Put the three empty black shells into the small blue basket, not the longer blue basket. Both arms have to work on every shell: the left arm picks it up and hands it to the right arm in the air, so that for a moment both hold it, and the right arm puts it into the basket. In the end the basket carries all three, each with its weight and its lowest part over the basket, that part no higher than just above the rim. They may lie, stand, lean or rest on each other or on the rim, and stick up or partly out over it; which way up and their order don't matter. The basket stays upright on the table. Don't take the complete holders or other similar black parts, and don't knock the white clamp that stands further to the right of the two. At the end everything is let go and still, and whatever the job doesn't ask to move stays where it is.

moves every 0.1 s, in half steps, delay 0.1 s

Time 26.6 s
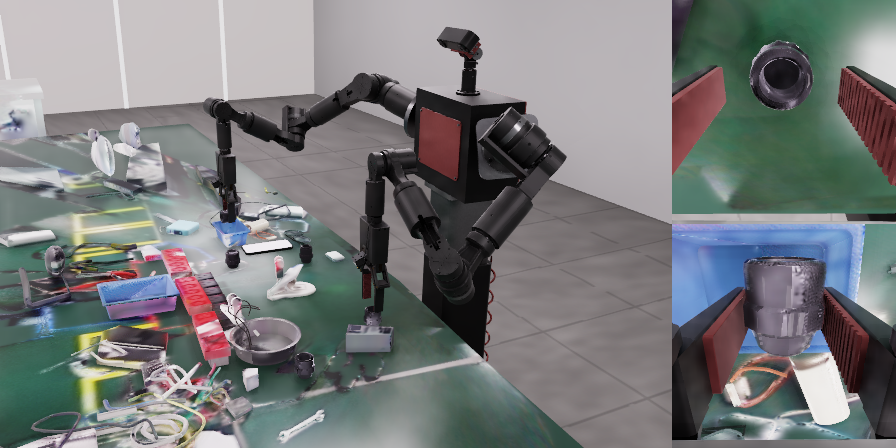C520 R408692793501600500456500590042e461633841 L523694639500600500465500594068e560642581

R499526502 L503518503
R501528503 L502518501
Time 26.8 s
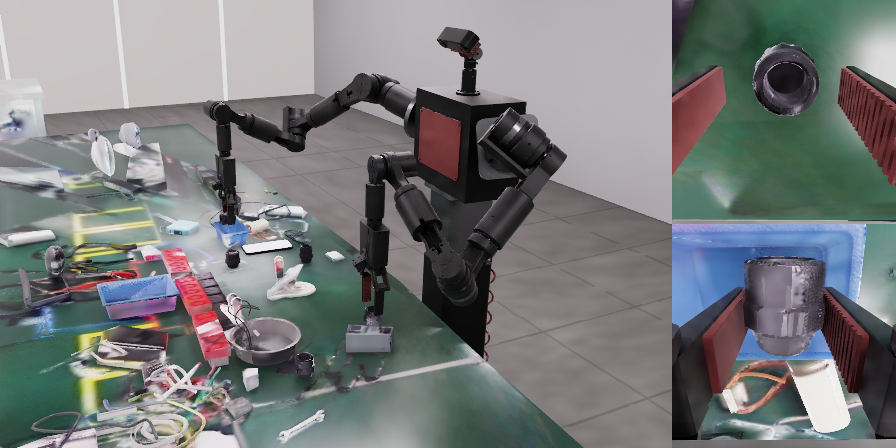C520 R407694793500600500456500590042e462634842 L523696639500600500465500593068e562643581

R499528502 L500518500
R499526502 L500518500
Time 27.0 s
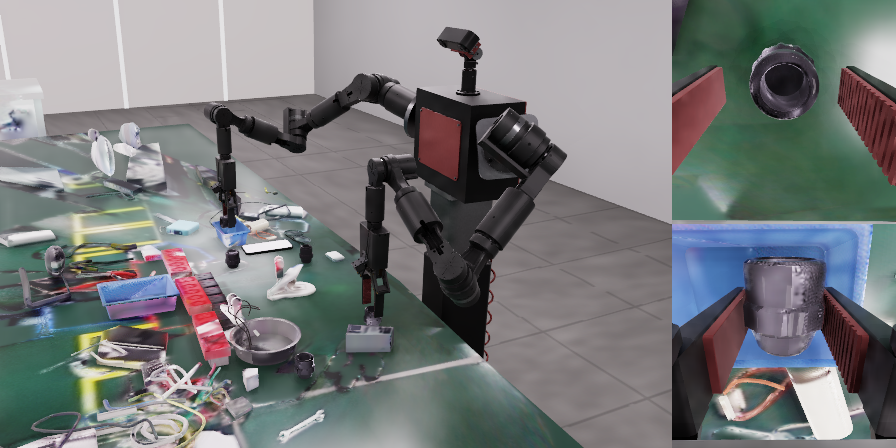C520 R407697793501600500456500590042e463635842 L523698639500600500465500594068e562644581

R499526502 L500516500
R501528503 L501516498
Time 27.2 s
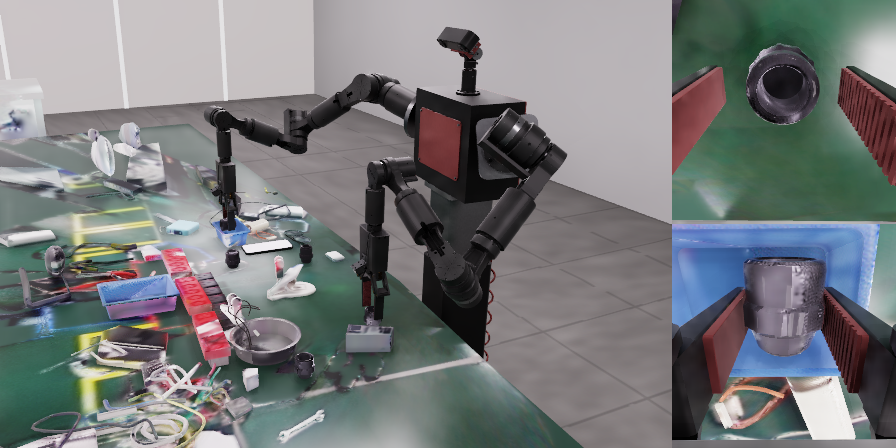C520 R407699794501600500456500590042e463636842 L523700639500600500465500594068e563645581

R501520503 L501514498500498500489e512514509
R499514502 L500510500500498500489e511516511
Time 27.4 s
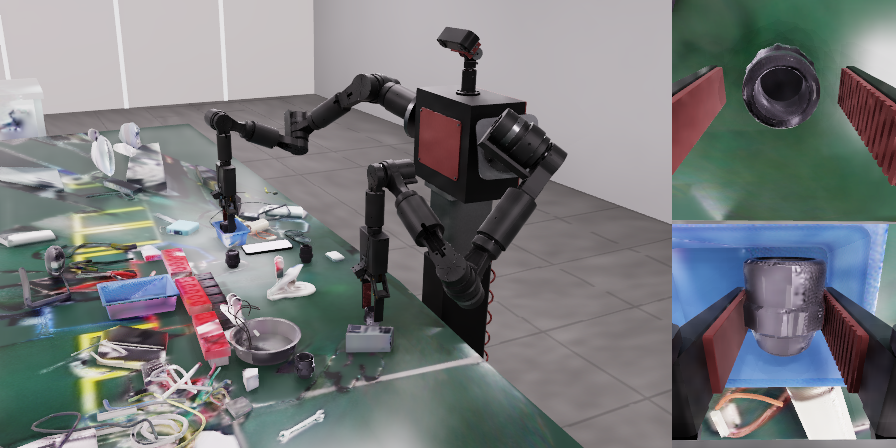C520 R407702794501600500456500590042e464637842 L523701639500600500464500593066e564645581

R500506500500498500514 L501504503500500500460
R500502500500498500508 L502502501500500500470
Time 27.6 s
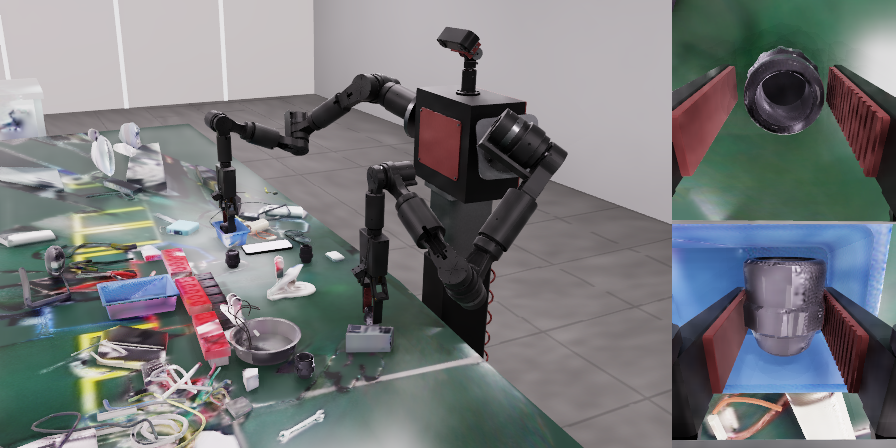C520 R407703794501600500455500590042e464637843 L523702639499600500464500593050e565646582

R500502500500500500506 L500500500500500500480
L500500500500500500483
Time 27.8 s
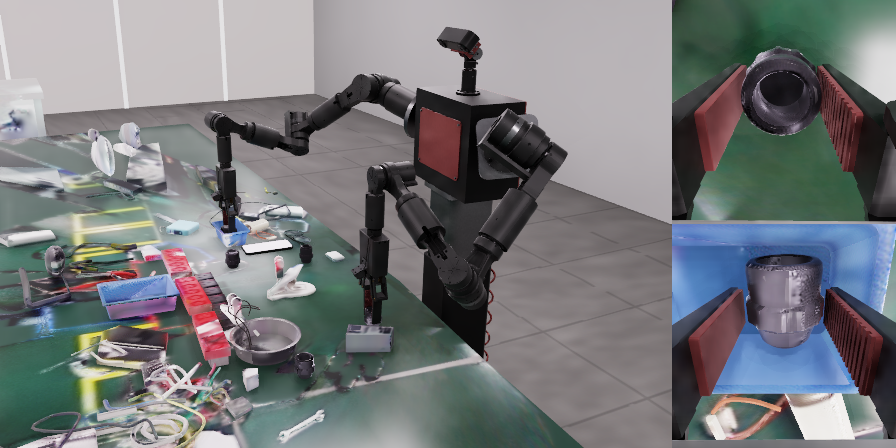C520 R407703794501600500455500589049e464637843 L523702639500600500464500593042e565647582

L500500500500500500483
L500500500500500500483
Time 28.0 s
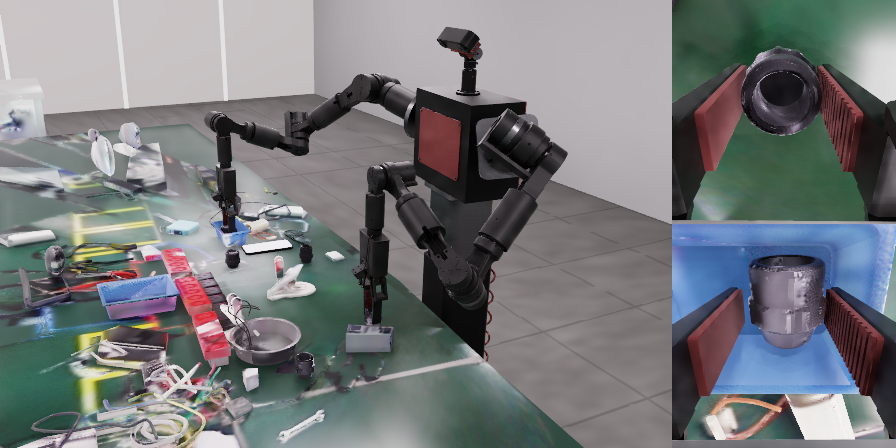C520 R407703794501600500455500589050e464637843 L523702639500600500464500593042e565647582

R500488500 L500488500
R500476500 L500476500
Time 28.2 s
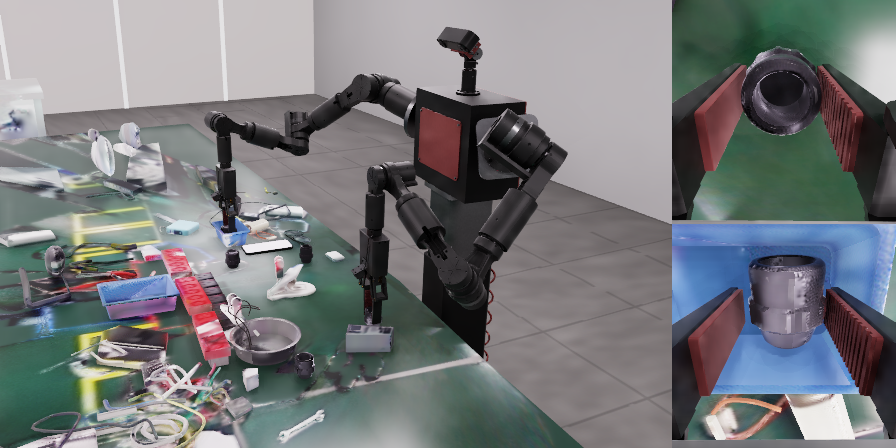C520 R407703794501600500455500589049e464637843 L523702639500600500464500593042e565647582

R500450500 L500448500
R498428499 L499426502
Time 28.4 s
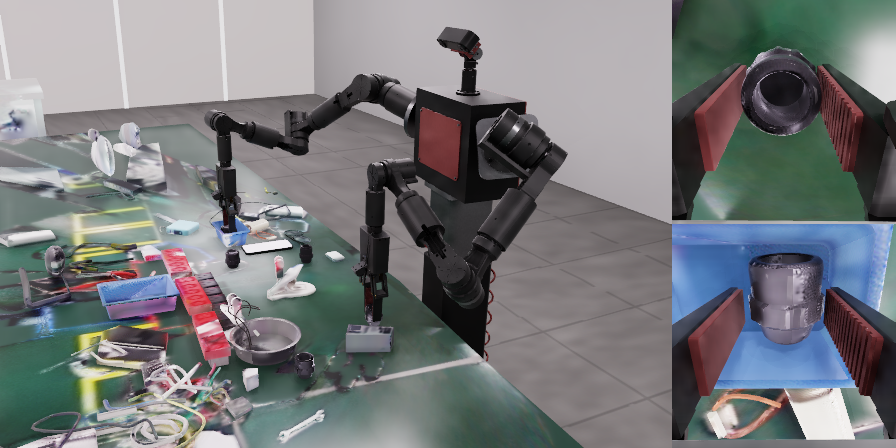C520 R407701794501600500455500589049e464636842 L524699639500600499464500593042e563646583

R496436499 L497436503
R498454499 L495454502
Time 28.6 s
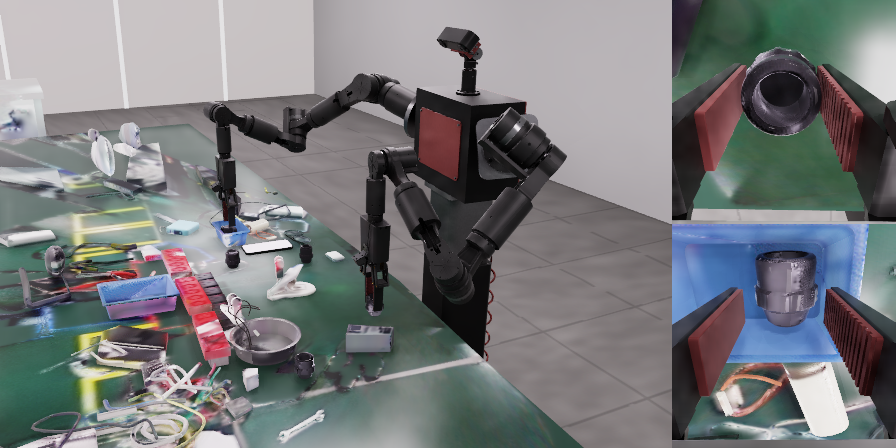C520 R407694794501600500455500589049e462634842 L524691639500600499464500593042e560644584

R500478500 L497476501e488502515
R500492500 L497492501e498506512
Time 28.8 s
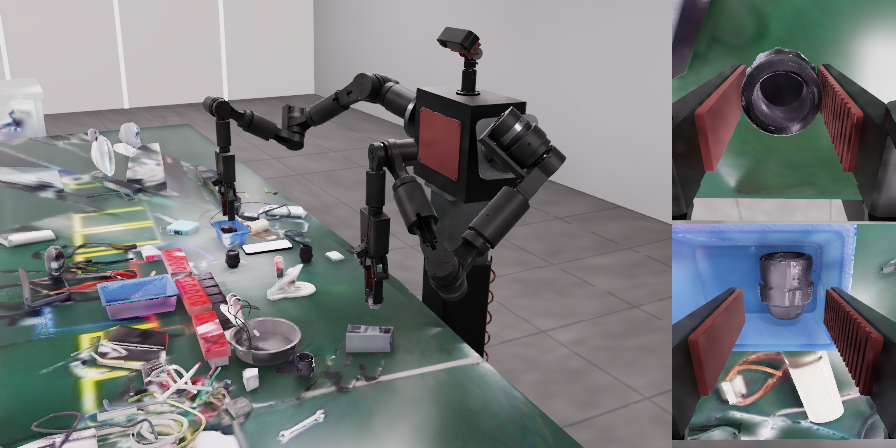C520 R407690794501600500455500589049e461632842 L523688639500600500464500593042e558643585

hold
hold
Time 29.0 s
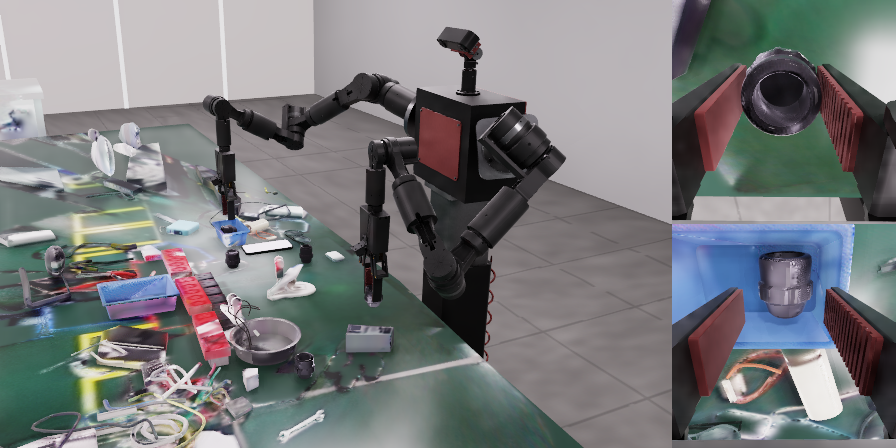C520 R407690794501600500455500589049e460632842 L523687639499600500464500593042e557644586

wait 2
R505494491496492500500 L495492509504500501490
R513486482492486503500 L487486518507500503490
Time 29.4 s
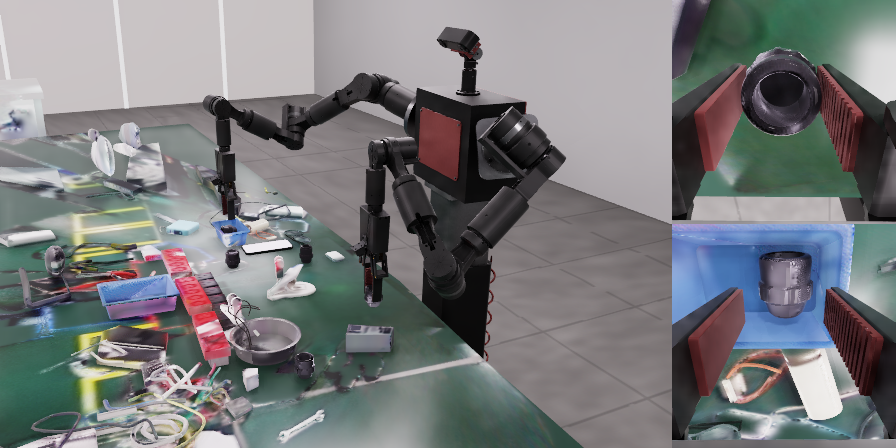C520 R407689794500600499454501589049e460632842 L523687639499600500464500593042e557644586

R529468462487478506500 L468468539511500504490
R542454445483472506500 L453454557515500506490
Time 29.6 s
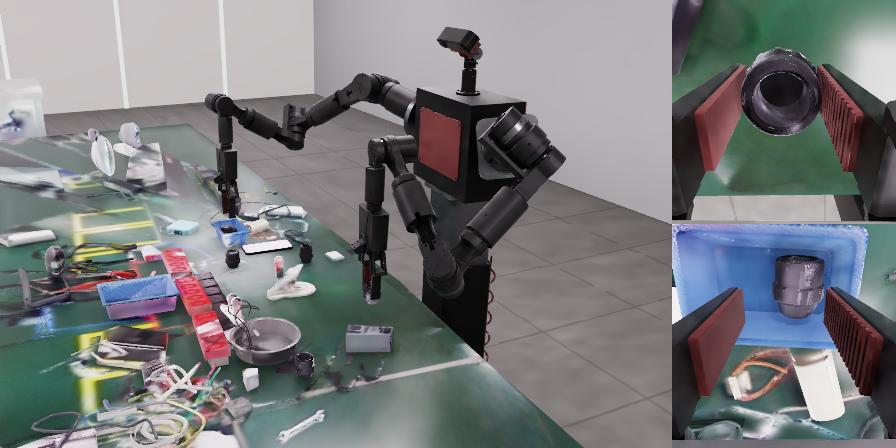C520 R409686791499600496449503586049e461632843 L521685642498600503464497593042e556643587

R549450439481470506504 L445446567517500506490
R549450437482468508500 L445446567517500506490
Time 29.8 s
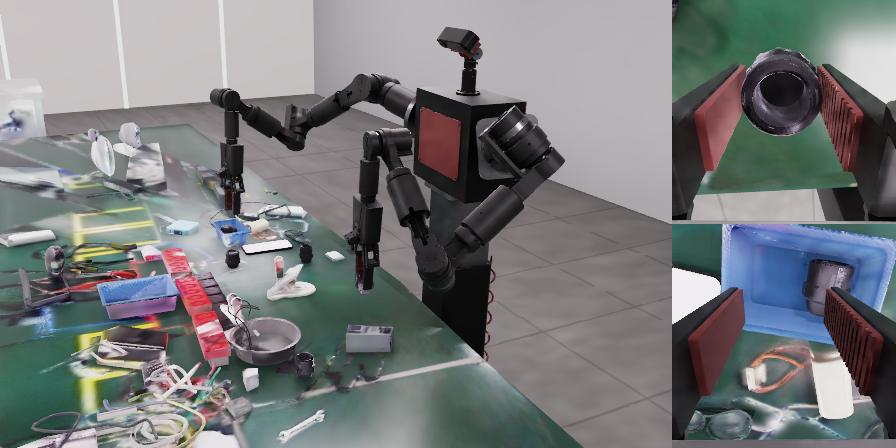C520 R413681785497599489440507580050e462633844 L516680648496600509464491593042e552642590

R549448437482468508505 L447446566518500509490
R549448437482468508500 L447446566518500509490
